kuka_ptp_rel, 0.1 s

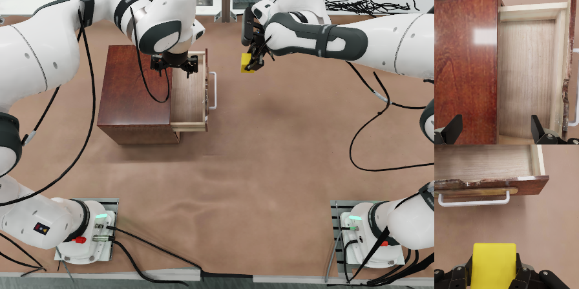R joints 21 21 16 -102 16 135 -62, 544 -78 245, 2 36 -93, 100 -5 0, 51. L joints -24 11 -17 -105 13 107 -48, 464 181 283, 4 19 -98, 3 -98 -19, 88. Camera -48 17 1042, 33 2 -95, 1 -100 -2

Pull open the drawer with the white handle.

R: PTP_REL {A1 0.90, A2 0.48, A3 0.27, A4 1.12, A5 -0.61, A6 -0.47, A7 0.87}
R: GRIP(10.6)
L: PTP_REL {A1 1.03, A2 -1.52, A3 0.70, A4 -1.63, A5 -1.37, A6 0.37, A7 2.18}
L: GRIP(88.2)
